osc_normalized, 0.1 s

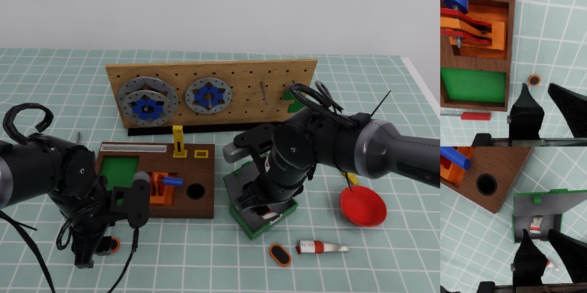R 310 -61 60, 17 10 -98, 52 -85 0, 43. L 246 211 39, 1 -1 -100, -100 -8 -1, 44. Camera 34 32 551, 63 -2 -78, 0 -100 3

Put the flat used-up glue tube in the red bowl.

[0.003, -0.009, -0.012, -0.010, 0.002, -0.007, 0.14, 0.000, 0.000, 0.000, 0.000, 0.000, 0.000, 0.11]
